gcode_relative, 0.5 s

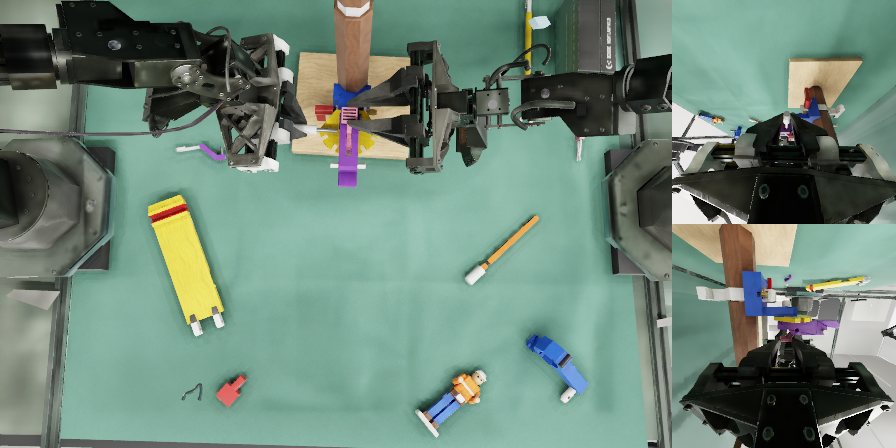R 94 1 163, 3 97 -26, -100 2 -4, 19. L 84 82 147, 0 -39 -92, 100 -6 2, 10. Camera -154 8 795, 17 3 -98, 1 -100 -3

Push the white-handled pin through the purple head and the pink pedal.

T1 G91 G1 X-2.2 Y0.7 Z0.6 A0.2 B0.0 C-0.1 S6.4
T2 G91 G1 X-2.1 Y-0.4 Z0.0 A0.0 B-0.1 C-0.5 S0.0
